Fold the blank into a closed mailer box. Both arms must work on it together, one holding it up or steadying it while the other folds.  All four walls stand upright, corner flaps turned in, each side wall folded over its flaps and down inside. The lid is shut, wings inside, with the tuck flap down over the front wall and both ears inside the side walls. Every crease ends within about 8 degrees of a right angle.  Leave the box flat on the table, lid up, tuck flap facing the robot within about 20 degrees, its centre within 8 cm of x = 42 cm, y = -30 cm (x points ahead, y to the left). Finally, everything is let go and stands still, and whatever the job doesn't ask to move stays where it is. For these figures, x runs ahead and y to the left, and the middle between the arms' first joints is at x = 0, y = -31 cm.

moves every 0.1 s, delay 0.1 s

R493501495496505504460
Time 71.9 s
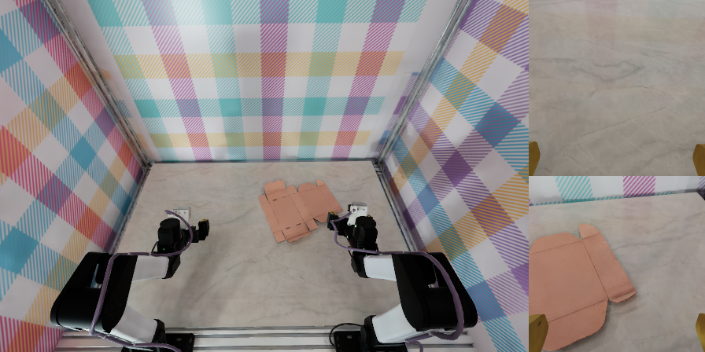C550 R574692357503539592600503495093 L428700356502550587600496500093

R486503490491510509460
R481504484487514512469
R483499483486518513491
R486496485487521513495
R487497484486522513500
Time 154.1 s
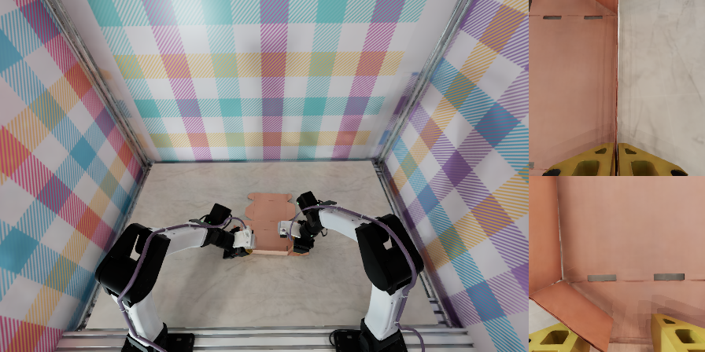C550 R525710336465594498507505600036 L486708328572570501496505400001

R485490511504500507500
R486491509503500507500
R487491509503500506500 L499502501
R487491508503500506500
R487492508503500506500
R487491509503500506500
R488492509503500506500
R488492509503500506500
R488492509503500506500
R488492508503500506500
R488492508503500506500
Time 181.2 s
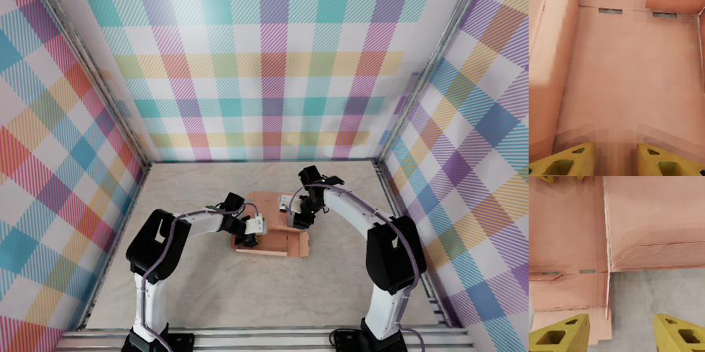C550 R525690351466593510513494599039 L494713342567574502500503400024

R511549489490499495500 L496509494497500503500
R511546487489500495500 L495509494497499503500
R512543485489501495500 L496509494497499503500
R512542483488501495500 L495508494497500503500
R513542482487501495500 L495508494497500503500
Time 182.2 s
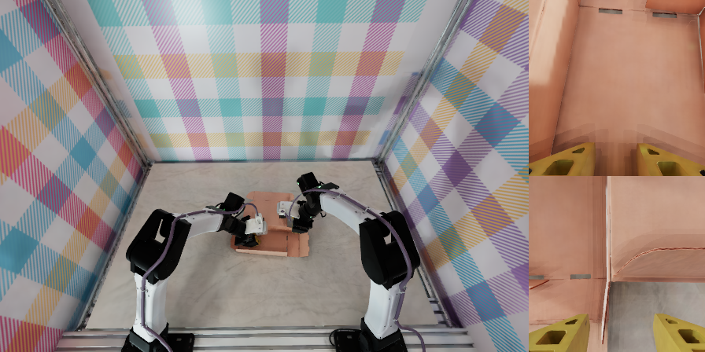C550 R525699351466593509508493599039 L494713342567574502500503400024

R513534483488502495500 L495509494497500503500
R513533483488502495500 L495509494497499503500
R513533483488502495500 L495508494497499503500
R513533483488502495500 L495509494497500503500
R513533482487502495500 L495508494497500503500
R513533482487502495500 L495508494497500503500
R513533482487502495500 L495508494497499503500
R513533482487502494500 L496509494497499503500
R513533482487502494500 L495509494497500503500
R512529483489501495500 L495508494497500503500
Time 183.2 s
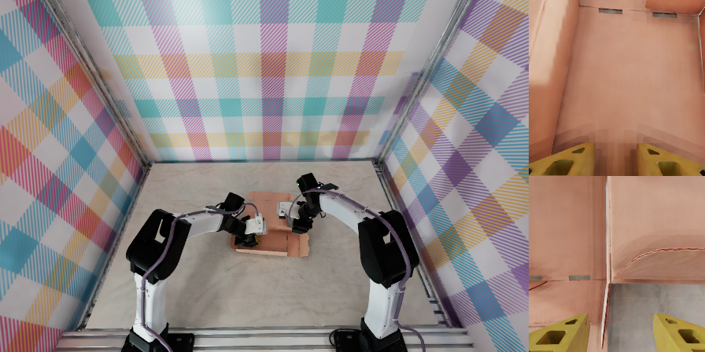C550 R525701351466594509508494599039 L494713342567574502500503400024

R511523485491502496500 L495509494497500503500
R511522486491502496500 L495509494497499503500
R511520487492501496500 L496508494497499503500
R511520488492502496500 L496509494497500503500
R510520488492502496500 L495509494497500503500
R510520488492502496500 L495508494497500503500
R511520488492502496500 L495509494497500503500
R510520488492502496500 L495509494497499503500
R510520488492502496500 L496508494497499503500
R511520488492502496500 L495509494497499503500
R511520487492502496500 L495509494497500503500
R511520487492502496500 L495509494497500503500
R511520487492502496500 L495509494497500503500
R510519488492502496500 L495509494497499503500
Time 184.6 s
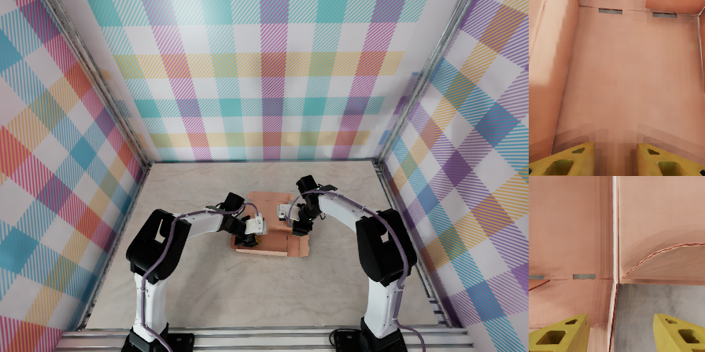C550 R525703350467594507508496600039 L494713342567574502500503400024

R510519488492502496500 L495508494497499503500
R509517490493502496500 L495509494497499503500
R509516491493501497500 L495509494497500503500
R509516491493501497500 L495509494497500503500
R509516491493501497500 L495509494497500503500
R509515490493501497500 L495508494497499503500
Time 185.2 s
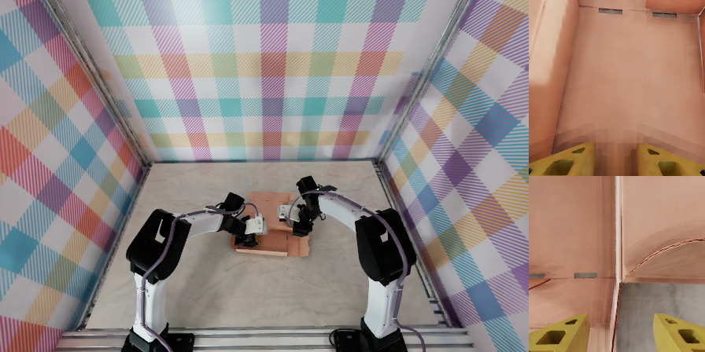C550 R526704350467594506508497600039 L494713342567574502500503400024

R508514490494501497500 L495508494497499503500
R507512491494501497500 L495508494497500503500
R506510491495501497500 L495509494497500503500
R506509492495501497500 L496508494497500503500
R506510492495501497500 L495509494497499503500
R506510492495501497500 L495509494497499503500
R506510492495501497500 L495508494497500503500
R506509492495501497500 L495509494497500503500
R506510492495501497500 L495508494497500503500
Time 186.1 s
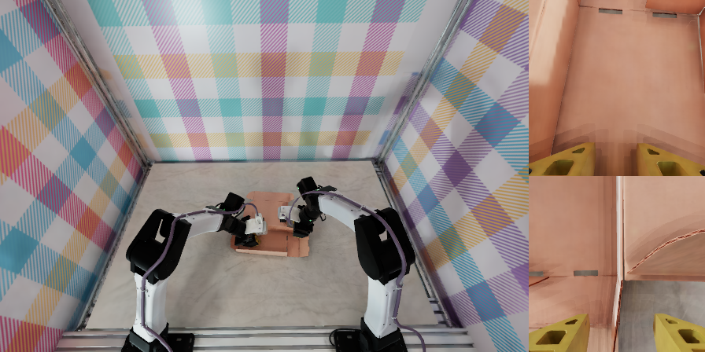C550 R526705349468595504509498600039 L494713342567574502500503400024

R506508492496501498500 L495509494497499503500
R505507493496501498500 L495509494497499503500
R505506493496501498500 L495509494497500503500
R505505495497501498500 L495509494497500503500
R505505495497501498500 L495509494497500503500
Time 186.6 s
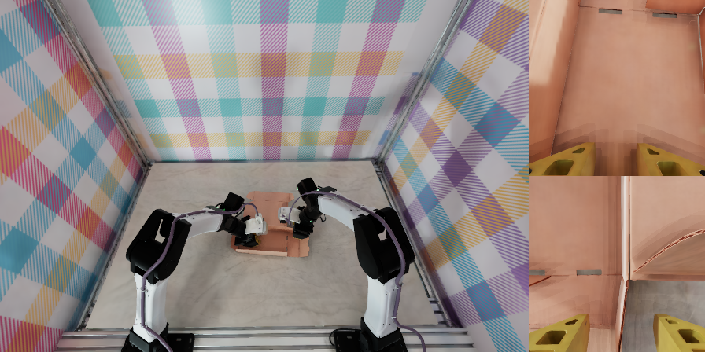C550 R526706349468595503509500600039 L494713342567574502500503400024

R505505495497501498500 L495509494497499503500
R505505495497501498500 L495509494497499503500
R505505495497501498500 L495509494497499503500
R504505495497501498500 L495509494497500503500
R504504495497501498500 L495508494497500503500
R503503496 L495508494497500503500
R502502497 L495509494497499503500
R502502499 L496509494497499503500
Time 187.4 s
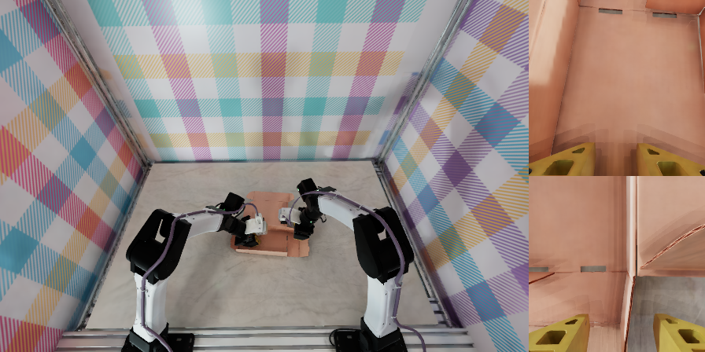C550 R527707348469595501509502600039 L494713342567574502500503400024

R502502499 L495509494497500503500
R502502499 L495509494497500503500
R499504495501501502500 L495508494497500503500
R497506492503501505500 L495509494497499503500
R494505486503501507500 L495509494497499503500
R488494489506502509500 L495509494497500503500
R487487495506502508500 L495509494497500503500
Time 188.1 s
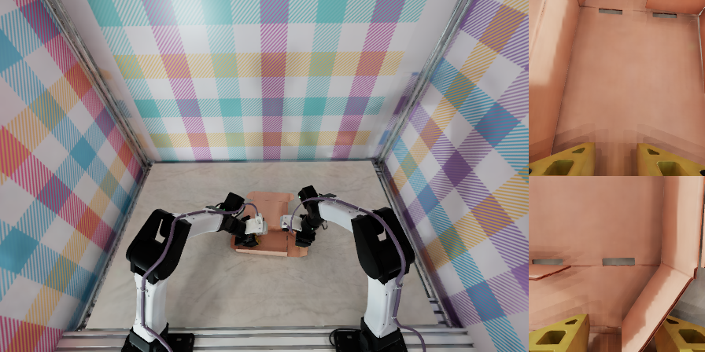C550 R528712343468595498509505599039 L494713342567574502500503400024

R486486494505502508500 L495509494497500503500
R484486494504502507500 L495509494497499503500
R482485491504501508500 L495509494497499503500
R483485494503501507500 L495508494497500503500
R482485498503501507500 L495509494497500503500
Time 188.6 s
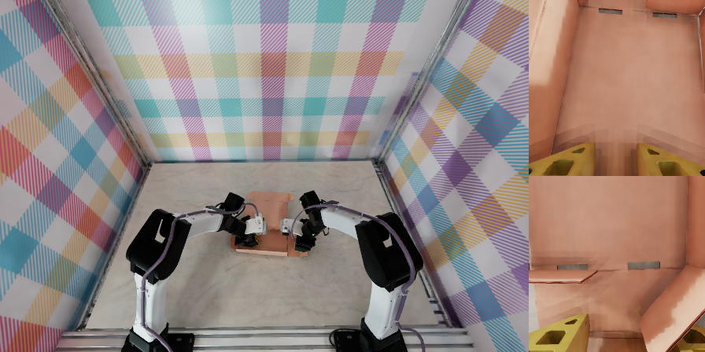C550 R527712338465594500511504599039 L494713342567574502500503400024

R481484501504501506500 L495508494497500503500
R480484501504501506500 L495508494497499503500
R480483502504501507500 L495509494497499503500
R481483503505501507500 L495509494497500503500
R485484504505501506500 L495509494497500503500
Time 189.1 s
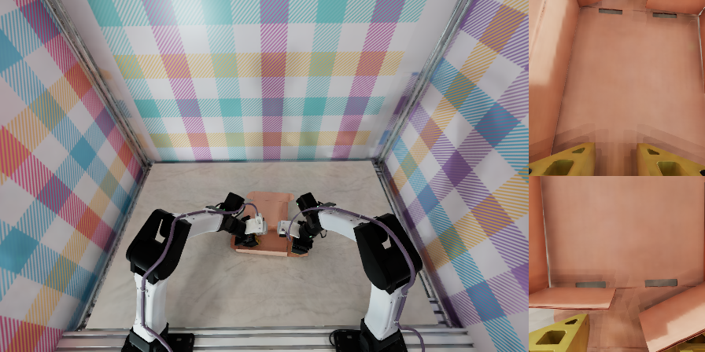C550 R524712336463593499512506599039 L494713342567574502500503400024

R488484504505501505500 L495508494497500503500
R489484504505501505500 L495508494497499503500
R489484504505501505500 L495509494497499503500
R489484504505500505500 L495509494497499503500
R489484505505500505500 L495509494497500503500
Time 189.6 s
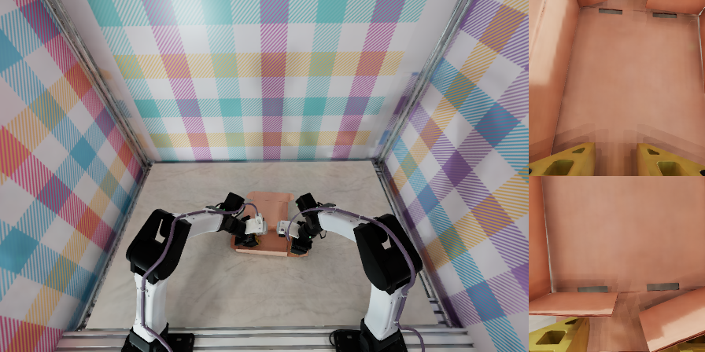C550 R524712336462593499513506599039 L494713342567574502500503400024

R489484505505500505500 L495509494497500503500
R489484505505500505500 L495508494497500503500
R489484504505500504500 L495509494497499503500
R489484505505500505500 L495509494497499503500
R489484505505500505500 L495509494497499503500
R489484505505500505500 L495508494497500503500
R489484505505500505500 L495509494497500503500
R489484505505500505500 L495509494497500503500
R490485504505500504500 L495509494497499503500
R493489504504500503500 L495508494497499503500
R497495503 L495509494497499503500
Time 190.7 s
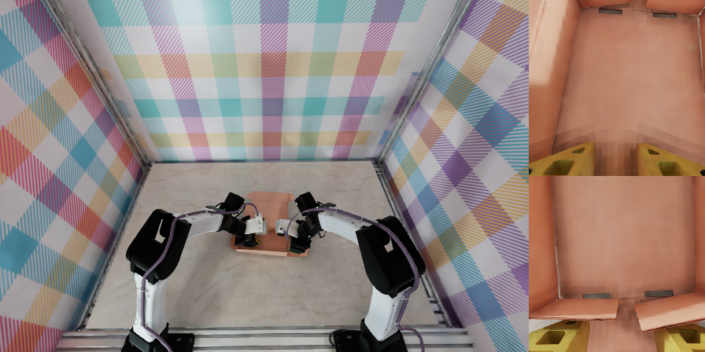C550 R522709336460592501513504599039 L494713342567574502500503400024

L495509494497500503500
L495508494497500503500
L495508494497500503500
R507492497498500499500 L495509494497499503500
R514484492496500499500 L495509494497499503500
R514472495498500500500 L495509494497500503500
R511464498 L495509494497500503500
R507470504499505503500 L495509494497500503500
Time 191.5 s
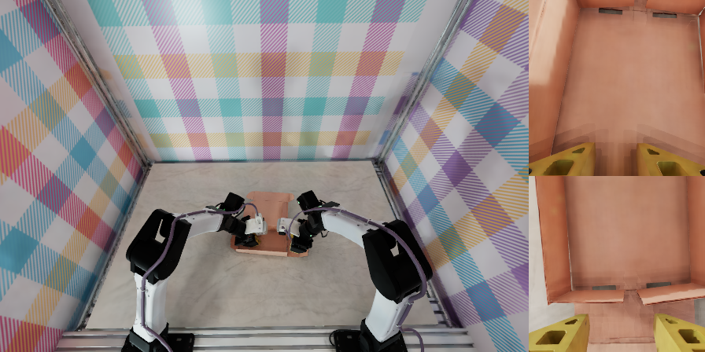C550 R523704335459591502514504599039 L494713342567574502500503400024

R505479507498511505500 L495509494497499503500
R508489504495516506500 L495509494497499503500
R509494502492520506500 L495508494497499503500
R510497500491522506500 L495508494497500503500
R509497500491523506500 L495509494497500503500
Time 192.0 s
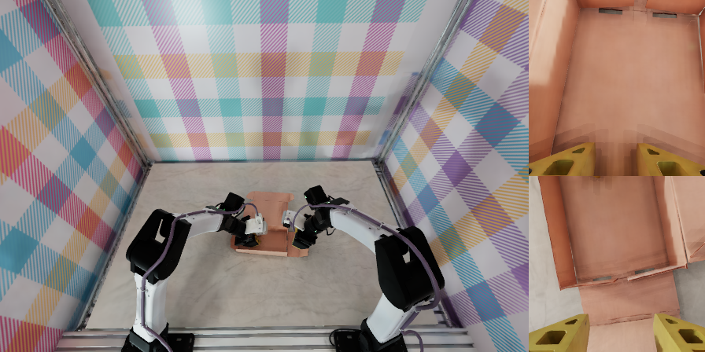C550 R525698336454589505528509596039 L494713342567574502500503400024

R509496502492523507500 L495509494497500503500
R508495504492523507500 L495509494497499503500
R508496505492524507500 L495509494497499503500
R508497505492524507500 L495509494497500503500
R508497505493524507500 L495508494497500503500
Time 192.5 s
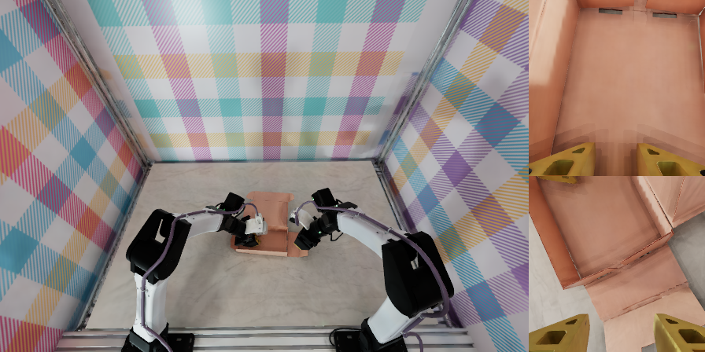C550 R528698335451587508549521585039 L494713342567574502500503400024

R508497506493524507500 L495509494497500503500
R508497506493524507500 L495509494497499503500
R508497507493524508500 L495508494497499503500
R509498506493524507500 L495509494497499503500
R509498507494524507500 L495509494497500503500
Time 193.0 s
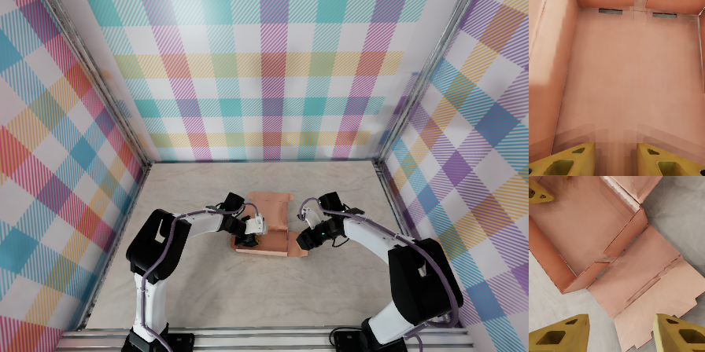C550 R532698335447584513571534562039 L494713342567574502500503400024

R509497507494524507500 L495509494497500503500
R509498507494524507500 L495509494497500503500
R509498508494524507500 L495509494497499503500
R509498508494524507500 L495509494497499503500
R509498508494524507500 L495509494497500503500
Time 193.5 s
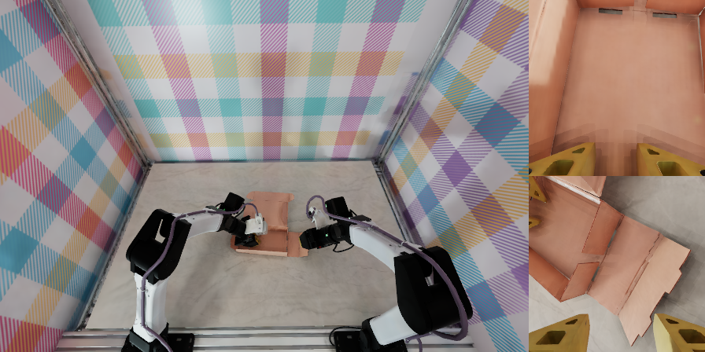C550 R535699334446582520582545536039 L494713342567574502500503400024

R510498508494524507500 L495508494497500503500
R510498508494524507500 L495508494497500503500
R510499508494524507500 L495508494497499503500
R510499506493524506500 L495509494497499503500
R510500505493523506500 L495509494497499503500
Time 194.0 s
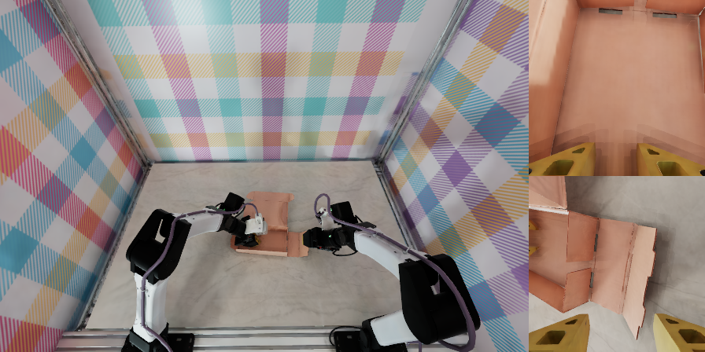C550 R537700333446580526584554507039 L494713342567574502500503400024

R509499506495519504500 L495509494497500503500
R508499508498513502500 L495508494497500503500
R507499509501508500500 L495509494497500503500
R506499509502505499500 L495509494497499503500
R506499508503504498500 L495509494497499503500
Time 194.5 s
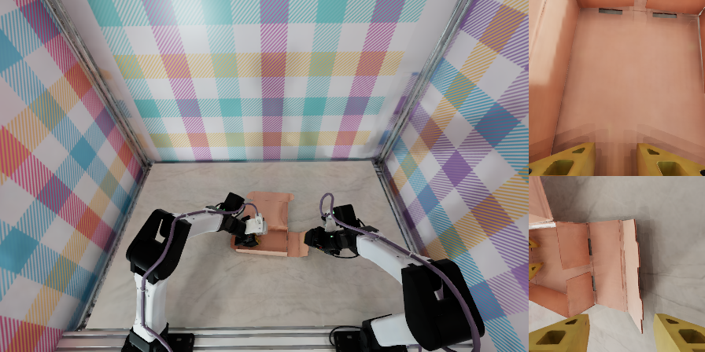C550 R538700332446579529581558490039 L494713342567574502500503400024

R506499508503503498500 L495509494497500503500
R506499508503502498500 L495509494497500503500
R506500508503502498500 L495508494497500503500
R506500508503502498500 L495508494497499503500
R506500508503502498500 L495509494497499503500
R506500508503502498500 L495509494497499503500
R506500508503502498500 L495509494497500503500
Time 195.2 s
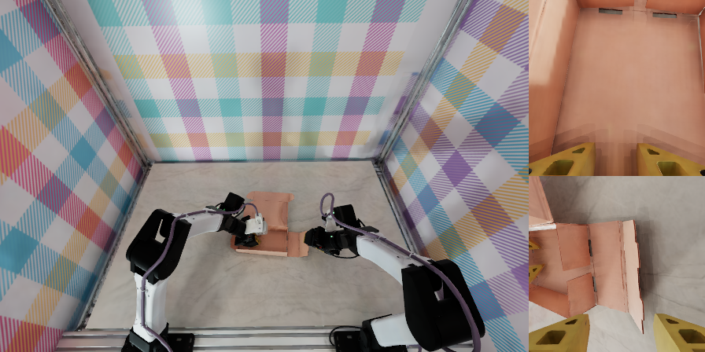C550 R538700333446579529580559489039 L494713342567574502500503400024

R506500507502502497500 L495509494497500503500
R504501505502501497500 L495508494497500503500
R503501503 L495508494497499503500
R502500503 L495509494497499503500
R502500503 L495509494497499503500
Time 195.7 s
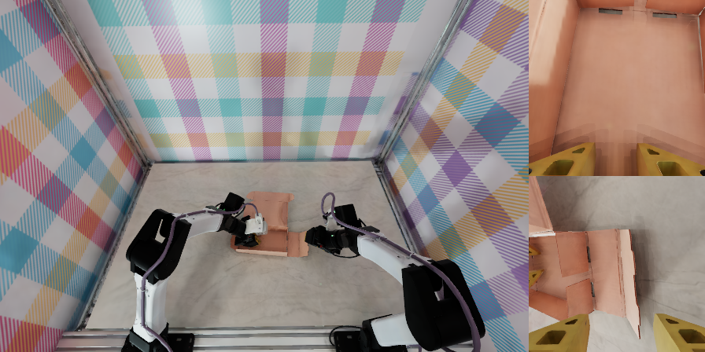C550 R539700334447579531581558489039 L494713342567574502500503400024

R502500502 L495508494497500503500
R502500502 L495509494497500503500
R502500502 L495509494497500503500
R502500502 L495509494497499503500
R502500502 L495508494497499503500
R501500502 L495508494497500503500
R501500502 L495509494497500503500
L495509494497500503500
L495508494497499503500
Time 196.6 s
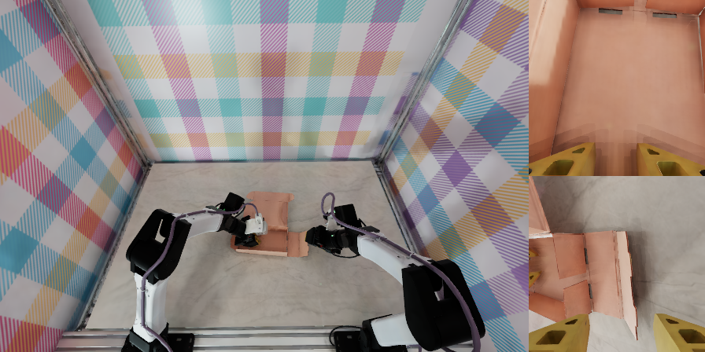C550 R540700334449580532581557488039 L494713342567574502500503400024

L495508494497499503500
R499507508502499499491 L495509494497499503500
R497514514503499498491 L495509494497500503500
R497514513503499498494 L495509494497500503500
R494518510501498497500 L495508494497500503500
R493516508501498497500 L495508494497499503500
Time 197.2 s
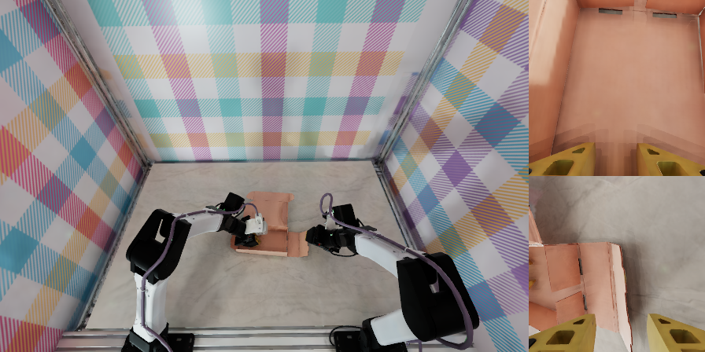C550 R540702337450580534582556489031 L494713342567574502500503400024

R491517506500497497500 L495509494497499503500
R488514503499497497500 L495509494497500503500
R487510502499497498500 L495509494497500503500
R487507502 L495508494497500503500
R488506503 L495508494497499503500
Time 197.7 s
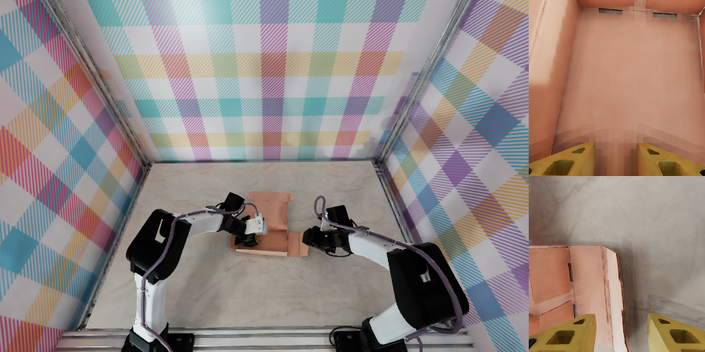C550 R537707337452582532584553491031 L494713342567574502500503400024

R488505503499499500500 L495509494497499503500
R487505502498499500500 L495509494497499503500
R489505502 L495509494497500503500
R492503504 L495509494497500503500
R494502504 L495508494497500503500
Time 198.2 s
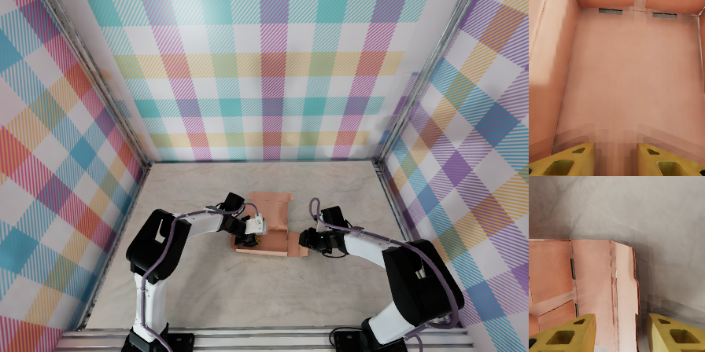C550 R535708337451582530585553493031 L494713342567574502500503400024

R495501505 L495509494497499503500
R495501504 L495509494497499503500
R495501504 L495508494497500503500
R495502504 L495508494497500503500
R495502504 L495509494497500503500
R495502504 L495509494497499503500
R495502504 L495509494497499503500
R495501504 L495508494497500503500
R495501503 L495509494497500503500
R497500501 L495509494497500503500
R498500501 L495509494497499503500
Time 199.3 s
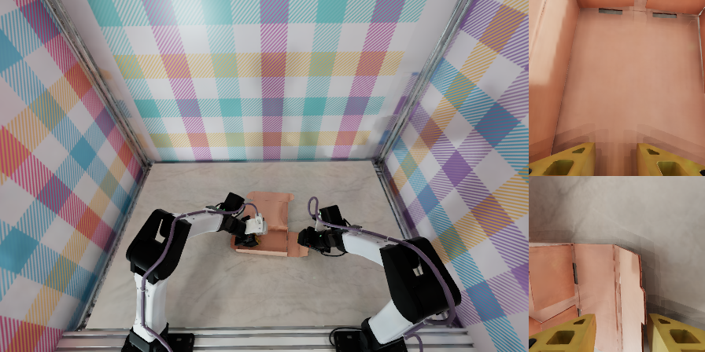C550 R534709338451582530585553492031 L494713342567574502500503400024

L495509494497499503500
L495509494497499503500
L495509494497500503500
L495509494497500503500
L495509494497500503500
L495508494497499503500
R500501500499500500470 L495508494497499503500
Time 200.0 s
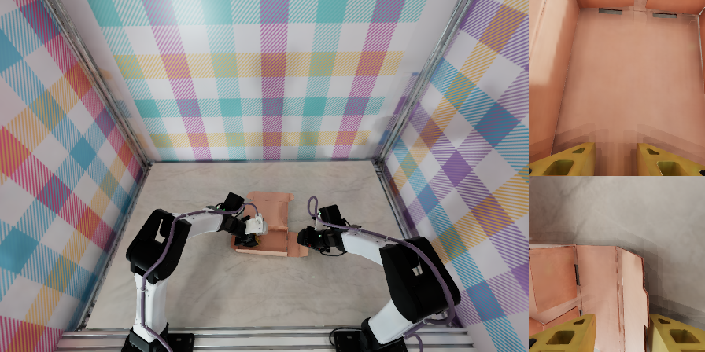C550 R533709338451582530584553492031 L494713342567574502500503400024

R500501500500500500470 L495509494497500503500
R500501499500500500487 L495509494497500503500
L495509494497499504500
L495509494497499504500
L495509494497499504500
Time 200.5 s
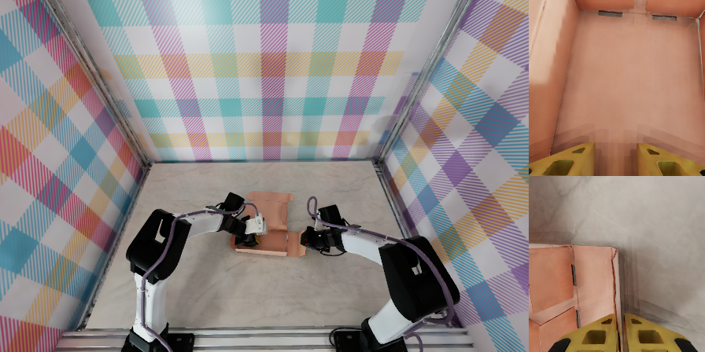C550 R533709338452583530585552492001 L494713342567574502500503400024

R501501498499501500499 L495509494497500504500
R502502496497501499499 L495509494497500504500
R503497494496502496499 L495509494497500504500
R504492493495502492499 L495509494497499503500
R502487493495502489499 L495509495497499503500
R500482494495502487499 L495509494497499504500
R498480494496503486499 L495509494497500504500
R496479494497503486499 L495509494497500504500
